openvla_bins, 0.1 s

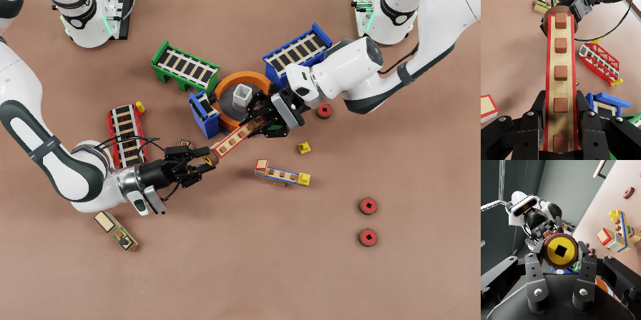R -81 -4 893, 95 -30 -1, 22 65 73, 52. L 19 -84 915, -76 41 51, -57 -79 -22, 32. Camera 1059, -1 -33 -94

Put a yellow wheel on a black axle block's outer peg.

129 127 127 128 130 129 53 128 127 128 127 128 128 0
